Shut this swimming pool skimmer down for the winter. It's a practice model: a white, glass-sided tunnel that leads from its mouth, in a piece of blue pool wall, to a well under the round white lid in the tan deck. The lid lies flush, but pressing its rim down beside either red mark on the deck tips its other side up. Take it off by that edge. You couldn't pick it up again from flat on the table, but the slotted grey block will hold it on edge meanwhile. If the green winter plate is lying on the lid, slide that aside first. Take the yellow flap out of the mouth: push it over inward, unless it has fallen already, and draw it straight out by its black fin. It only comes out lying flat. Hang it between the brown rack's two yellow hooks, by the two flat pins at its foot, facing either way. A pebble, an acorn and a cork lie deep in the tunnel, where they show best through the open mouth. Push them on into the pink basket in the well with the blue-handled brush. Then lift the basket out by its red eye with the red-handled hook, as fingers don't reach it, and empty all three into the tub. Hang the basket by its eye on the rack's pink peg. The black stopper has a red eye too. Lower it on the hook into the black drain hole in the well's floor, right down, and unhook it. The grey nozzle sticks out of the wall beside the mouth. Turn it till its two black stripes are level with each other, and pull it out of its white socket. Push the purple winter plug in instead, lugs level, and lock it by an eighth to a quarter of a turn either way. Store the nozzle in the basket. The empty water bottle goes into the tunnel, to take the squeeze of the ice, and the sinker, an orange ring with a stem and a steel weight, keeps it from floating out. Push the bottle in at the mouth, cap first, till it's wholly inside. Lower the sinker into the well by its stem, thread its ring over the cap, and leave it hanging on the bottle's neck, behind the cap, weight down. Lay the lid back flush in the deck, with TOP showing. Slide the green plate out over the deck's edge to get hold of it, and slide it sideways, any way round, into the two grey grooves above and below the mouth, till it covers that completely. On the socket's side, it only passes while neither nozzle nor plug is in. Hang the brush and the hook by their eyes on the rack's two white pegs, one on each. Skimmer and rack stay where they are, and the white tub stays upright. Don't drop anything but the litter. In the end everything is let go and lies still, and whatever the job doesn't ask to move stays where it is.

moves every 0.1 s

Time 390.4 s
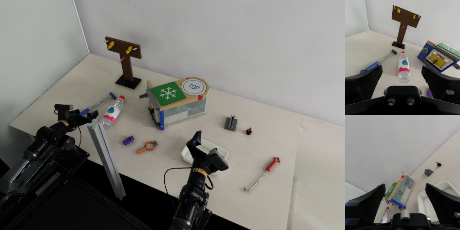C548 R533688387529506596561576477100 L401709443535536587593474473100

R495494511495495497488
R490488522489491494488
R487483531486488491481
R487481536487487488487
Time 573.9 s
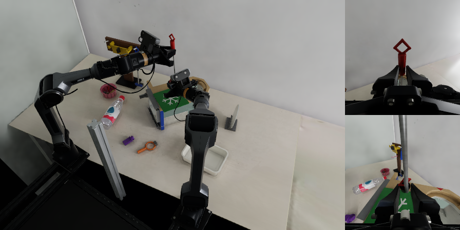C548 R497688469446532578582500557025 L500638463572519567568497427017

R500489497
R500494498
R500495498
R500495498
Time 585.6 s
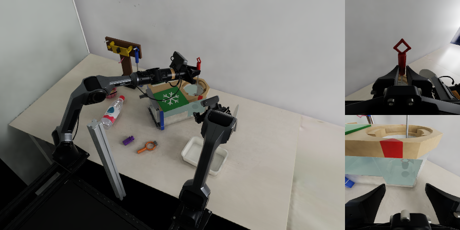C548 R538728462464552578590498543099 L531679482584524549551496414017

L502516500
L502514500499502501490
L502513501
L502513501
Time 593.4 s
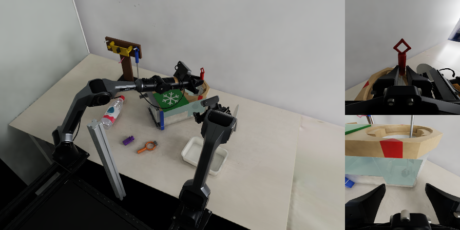C548 R538728462464552578590498543099 L535689477585526546548496412017

L499488500
L499492500
L499492500
L499492499
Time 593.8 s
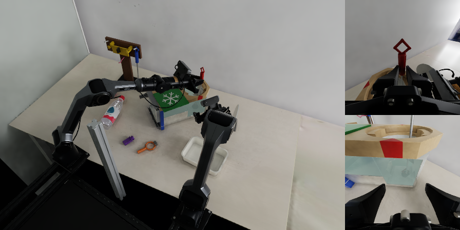C548 R538728462464552578590498543099 L535688477585527546548497412017

L499491500
L499491500
L499491500
L499492500
L499491500
L499491500
L499491500
L493475500501499498490
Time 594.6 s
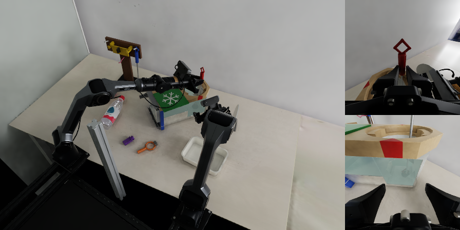C548 R538728462464552578590498543099 L535688477585527546548497412017

L486459501
L482444501503499497490
L480437501504499495490
L480440503505499495490
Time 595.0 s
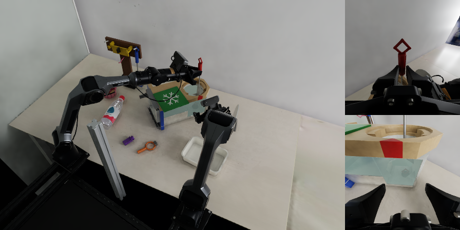C548 R538728462464552578590498543099 L531672476586522546548497412017

L481445503505499496490
L481446503504499497490
L480446502504500498490
L471459508503497499490
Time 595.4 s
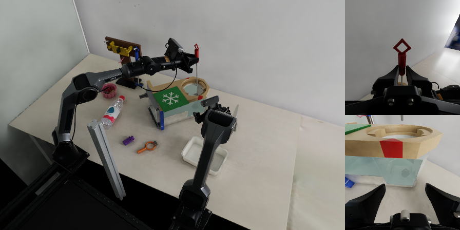C548 R538728462464552578590498543099 L526655477586516547548499412017

L463473514503495499490
L460484519500493499490
L459498522500492501490
L459505522500491501490
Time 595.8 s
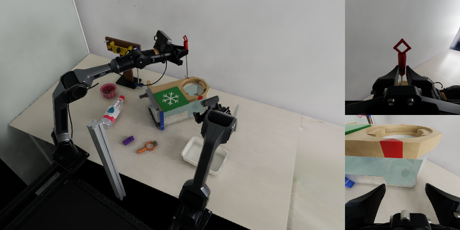C548 R538728462464552578590498543099 L513650482583516553554500416017

L458507522500491501490
L471503515500494500490
L471503515500494500490
L467506516500494500490
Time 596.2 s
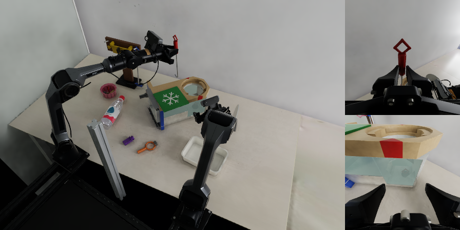C548 R538728462464552578590498543099 L502653487578518559560500420017

L462510518500493500490
L471506514501494499490
L471506514501495499490
L467507515501494500490
